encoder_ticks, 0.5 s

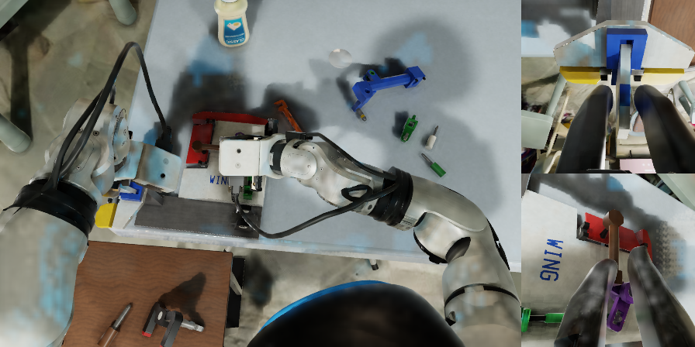R joints -61 -38 46 -3 14 42 20, 373 -10 72, 59 53 -61, 80 -32 50, 17. L joints -123 48 -120 27 -24 5 -72, 352 168 133, 8 24 -97, -91 42 3, 15. Camera 111 33 661, 33 -11 -94, -32 -95 0
1352,1613,2575,2012,2211,2526,2279,17,650,2590,684,2350,1774,2101,1225,15

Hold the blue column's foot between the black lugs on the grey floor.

1352,1613,2575,2012,2211,2526,2279,16,581,2592,697,2356,1758,2103,1149,15
